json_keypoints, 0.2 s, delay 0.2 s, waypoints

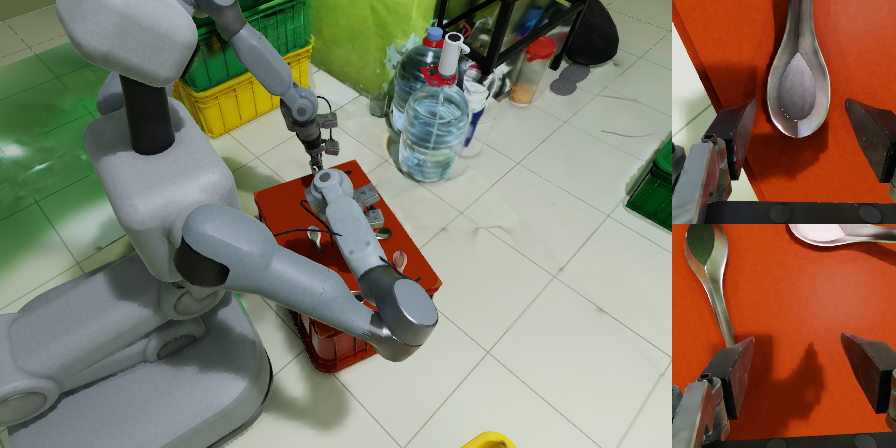R 395 -123 313, 31 -8 -95, -29 -96 -2, 58. L 459 215 271, 13 -8 -99, -47 -88 1, 58. Camera -52 -659 1318, 33 51 -79, 84 -55 0
{"right": {"points": [357.4, -113.5, 426.2, 406.0, -85.6, 313.2, 383.3, -159.9, 311.8]}, "left": {"points": [442.7, 224.1, 389.4, 440.5, 180.6, 271.1, 477.2, 248.9, 270.7]}}

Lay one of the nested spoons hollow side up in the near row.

{"right": {"points": [273.1, -164.2, 428.7, 316.6, -140.3, 312.6, 283.5, -211.4, 312.1]}, "left": {"points": [442.4, 224.5, 387.3, 447.5, 194.4, 268.8, 470.2, 237.0, 268.7]}}
